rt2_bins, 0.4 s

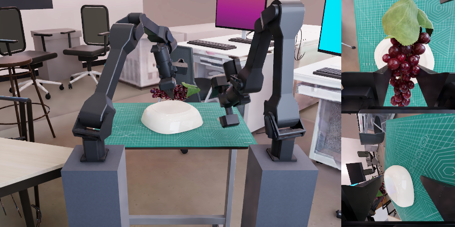R 361 -127 96, 76 26 -59, -56 -19 -81, 86. L 451 41 120, 11 -24 -97, -99 1 -11, 40. Camera -744 51 509, 93 0 -37, 0 -100 0

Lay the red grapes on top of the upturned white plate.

0 128 128 128 128 128 128 1 128 128 120 128 128 128 168
